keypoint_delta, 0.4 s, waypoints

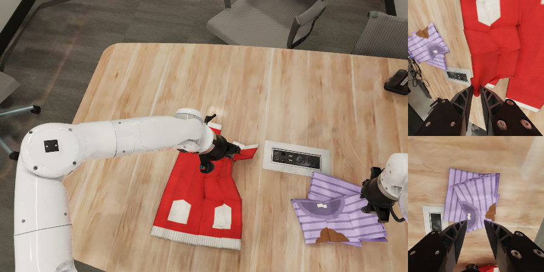R 453 864 238, 0 100 0, -13 0 -99, 35. L 81 888 397, 49 87 11, -85 44 29, 11. Camera 1054, 0 89 46, 100 0 0

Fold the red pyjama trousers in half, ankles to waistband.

R500500500499500495500500504 L427501522530485492509492499
